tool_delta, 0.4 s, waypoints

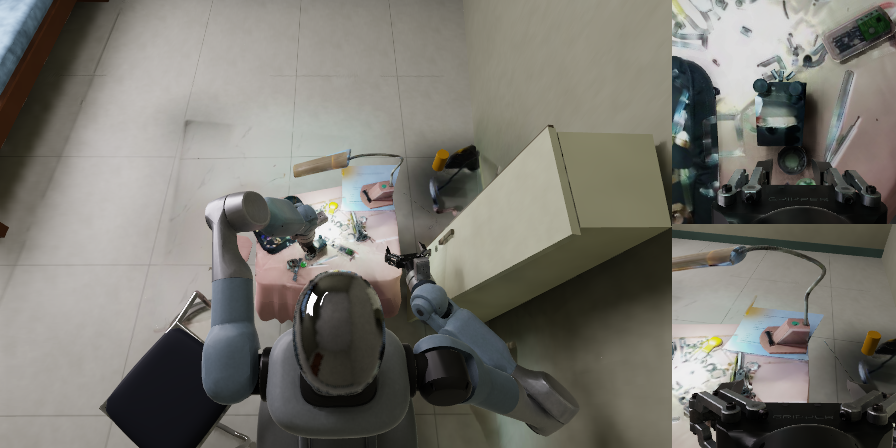R 230 1158 537, -9 55 83, 99 -5 14, 104. L -98 1368 586, 0 100 0, 58 0 -81, 41. Camera 1386, 1 88 47, 100 -1 0

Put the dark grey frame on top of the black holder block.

L499500486500500500501
